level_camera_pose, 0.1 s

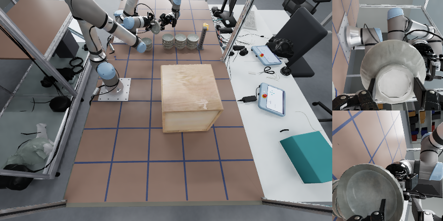R -94 697 1261, 55 37 75, 22 -93 30, 39. L -62 757 1308, -59 -9 -80, 6 -100 7, 56. Camera 997, 1 88 48, 100 -2 0
R477674565555537575522407530039 L484689577441491420506400507056

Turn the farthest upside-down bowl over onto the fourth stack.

R478675567555537575522407530036 L484689577441491420506400507016
